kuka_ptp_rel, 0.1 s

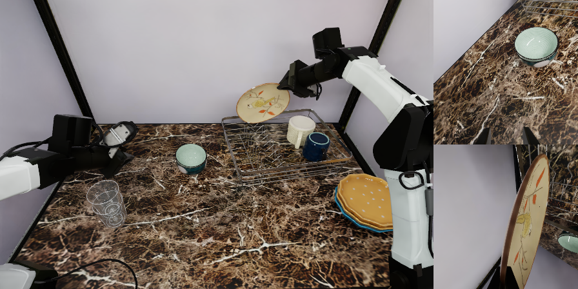R joints 14 127 135 -50 -24 110, 556 -204 289, 58 54 -60, -78 15 -61, 4. L joints -17 66 43 -12 8 32, 335 272 192, 72 -37 -58, -63 -69 -35, 31. Camera -179 20 667, 76 -1 -65, -1 -100 0

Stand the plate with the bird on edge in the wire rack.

R: PTP_REL {A1 -0.01, A2 0.64, A3 -0.15, A4 -0.15, A5 0.06, A6 -0.06}
R: GRIP(0.0)
L: GRIP(32.1)
